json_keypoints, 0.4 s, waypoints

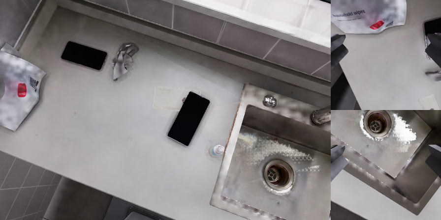R 318 -472 125, 32 -1 -95, 61 -77 21, 83. L 383 462 255, 2 1 -100, 98 -22 2, 83. Camera 275 -32 810, 23 8 -97, 35 -94 0
{"right": {"points": [280.5, -471.5, 239.1, 287.2, -432.8, 114.7, 349.5, -511.6, 135.9]}, "left": {"points": [380.7, 461.5, 374.7, 433.0, 451.3, 255.6, 332.8, 473.5, 253.9]}}

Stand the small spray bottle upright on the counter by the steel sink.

{"right": {"points": [279.9, -468.5, 238.1, 287.2, -429.7, 113.6, 349.3, -508.5, 135.0]}, "left": {"points": [449.8, 412.6, 306.8, 496.6, 390.0, 187.0, 408.3, 442.3, 186.6]}}
